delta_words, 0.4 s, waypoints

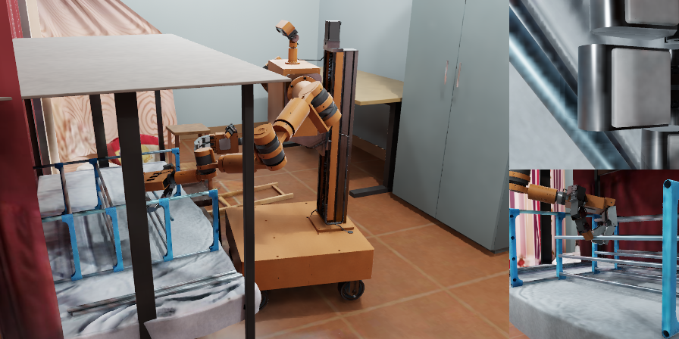R -180 747 2458, 23 -12 -97, 56 -80 23, 114, tips -131 -31 146, -225 -161 109, -204 -194 105, -174 -219 94. L -386 813 1814, 34 93 14, -78 36 -52, 0, tips -139 69 118, -121 91 110, -67 84 92, -45 108 82. Base. Camera 964, 0 34 94, 100 0 0

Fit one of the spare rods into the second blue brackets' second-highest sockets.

R right 0 tipaway 0 close 1t500499500i500500500m500500500r500500500 L left 3 tipaway 0t499500499i500500500m500500500r500500500 B500500500
